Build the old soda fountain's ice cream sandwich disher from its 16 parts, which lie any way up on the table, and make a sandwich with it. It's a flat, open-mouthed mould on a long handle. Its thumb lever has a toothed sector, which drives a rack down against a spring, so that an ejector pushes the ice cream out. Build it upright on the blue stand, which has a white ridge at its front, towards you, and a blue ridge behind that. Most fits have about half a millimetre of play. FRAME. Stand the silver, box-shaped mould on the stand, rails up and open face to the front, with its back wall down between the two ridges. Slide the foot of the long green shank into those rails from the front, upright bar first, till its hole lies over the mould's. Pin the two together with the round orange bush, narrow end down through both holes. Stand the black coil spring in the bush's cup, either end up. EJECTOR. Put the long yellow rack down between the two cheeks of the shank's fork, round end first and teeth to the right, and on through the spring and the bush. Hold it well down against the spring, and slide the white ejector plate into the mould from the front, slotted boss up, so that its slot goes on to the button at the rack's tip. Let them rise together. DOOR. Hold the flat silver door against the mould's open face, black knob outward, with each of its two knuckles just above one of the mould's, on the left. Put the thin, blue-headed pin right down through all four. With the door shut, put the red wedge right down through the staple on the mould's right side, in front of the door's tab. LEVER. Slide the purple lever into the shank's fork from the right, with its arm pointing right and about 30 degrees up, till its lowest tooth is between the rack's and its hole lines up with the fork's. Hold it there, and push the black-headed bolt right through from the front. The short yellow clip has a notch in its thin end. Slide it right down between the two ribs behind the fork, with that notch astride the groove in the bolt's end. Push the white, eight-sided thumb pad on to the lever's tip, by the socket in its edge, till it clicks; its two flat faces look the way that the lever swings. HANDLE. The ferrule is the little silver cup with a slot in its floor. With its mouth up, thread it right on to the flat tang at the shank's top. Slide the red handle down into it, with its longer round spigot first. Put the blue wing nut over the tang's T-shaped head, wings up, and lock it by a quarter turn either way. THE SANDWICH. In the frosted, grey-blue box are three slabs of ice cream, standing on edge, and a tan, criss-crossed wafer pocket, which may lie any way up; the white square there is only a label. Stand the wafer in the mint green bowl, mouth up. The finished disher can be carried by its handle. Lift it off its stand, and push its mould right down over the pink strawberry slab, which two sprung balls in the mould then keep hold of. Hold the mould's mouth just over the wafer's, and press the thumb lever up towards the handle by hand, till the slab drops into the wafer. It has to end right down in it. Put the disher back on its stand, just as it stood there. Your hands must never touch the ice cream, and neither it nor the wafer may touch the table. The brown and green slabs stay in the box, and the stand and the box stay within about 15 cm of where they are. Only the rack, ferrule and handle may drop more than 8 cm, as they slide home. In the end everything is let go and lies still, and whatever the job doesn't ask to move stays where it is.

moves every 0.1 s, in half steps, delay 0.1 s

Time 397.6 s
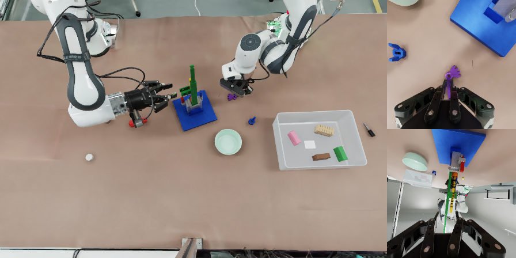C569 R472690366588523541455518587043e389604432 L542755392501600499418501557011e595596435

R487474574443466518500
R488474572443464515500
R490476568442462512500
R490478564441462509500
R491480562440458507500
